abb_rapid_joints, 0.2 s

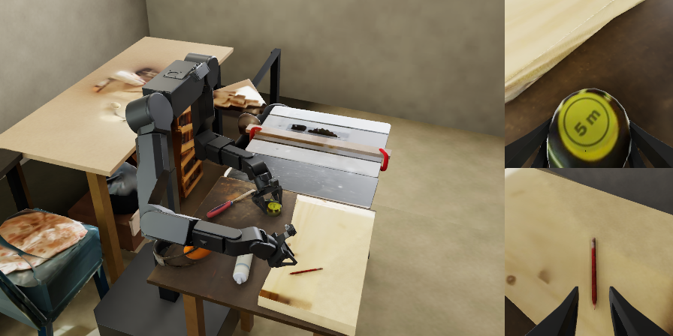R joints -26 37 16 -69 -41 33 41, 547 -314 101, 64 42 -65, 54 -84 -1, 30. L joints 0 -2 -22 97 4 -14 -53, 376 12 15, 56 -41 -73, -59 -81 0, 66. Camera 832 -1461 1262, -29 77 -56, 94 35 0
T_ROB_R: MoveAbsJ [-26.4,36.9,16.1,-69.1,-40.6,33.0,40.7], vmax, fine, tool0;
T_ROB_R: g_MoveTo 30.4;
T_ROB_L: MoveAbsJ [-0.2,-2.3,-22.5,97.4,3.6,-13.7,-52.8], vmax, fine, tool0;
T_ROB_L: g_MoveTo 66.4;

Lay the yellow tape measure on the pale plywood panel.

T_ROB_R: MoveAbsJ [-26.3,36.8,16.2,-69.5,-40.7,33.0,40.9], vmax, fine, tool0;
T_ROB_R: g_MoveTo 34.1;
T_ROB_L: MoveAbsJ [-0.2,-2.5,-22.3,97.9,3.8,-13.8,-53.0], vmax, fine, tool0;
T_ROB_L: g_MoveTo 25.7;
